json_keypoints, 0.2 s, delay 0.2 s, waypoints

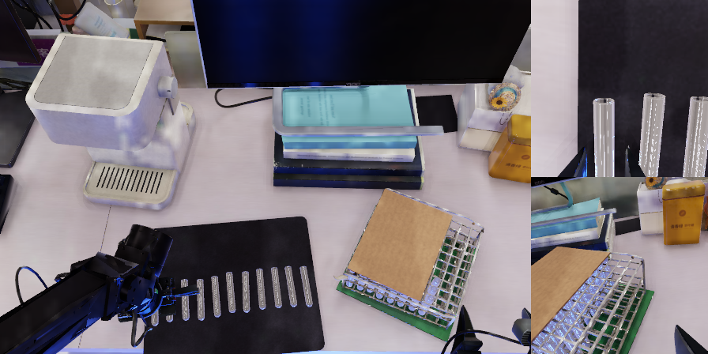R 242 -295 135, 98 4 -20, 1 -99 -16, 87. L 296 228 18, 24 5 -97, 17 -99 -1, 22. Camera 3 -1 866, 54 4 -84, 2 -100 -4
{"right": {"points": [124.9, -300.5, 158.4, 241.9, -242.3, 143.1, 243.0, -348.4, 126.1]}, "left": {"points": [267.4, 222.0, 134.5, 299.2, 207.8, 17.8, 292.2, 248.9, 18.3]}}

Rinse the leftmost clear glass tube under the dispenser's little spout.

{"right": {"points": [124.9, -300.5, 158.5, 241.9, -244.1, 142.9, 243.0, -346.7, 126.4]}, "left": {"points": [269.4, 222.1, 130.3, 300.5, 209.6, 13.4, 293.9, 248.0, 14.0]}}
